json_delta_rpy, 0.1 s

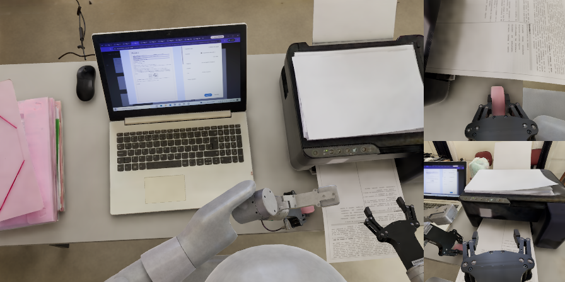R 246 -325 191, 92 25 -30, 25 -97 -3, 71. L 277 -178 25, 9 -58 -81, -99 -16 0, 26. Camera 103 60 1147, 31 -1 -95, -3 -100 0

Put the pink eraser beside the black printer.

{"left": {"position": {"x": -0.1, "y": -0.7, "z": -2.0}, "grip": 0.00}}
